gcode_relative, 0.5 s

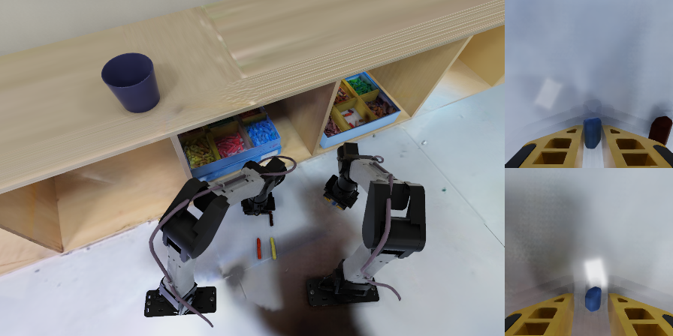R 274 -264 18, 2 1 -100, -68 -73 -2, 22. L 258 -3 15, 2 1 -100, 0 -100 -1, 10. Camera -99 31 913, 50 -3 -86, -6 -100 0

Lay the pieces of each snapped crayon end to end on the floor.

T1 G91 G1 X0.4 Y0.3 Z-0.4 A0.1 B0.0 C0.0 S22.7
T2 G91 G1 X0.0 Y0.0 Z0.0 A0.0 B0.0 C0.0 S23.9
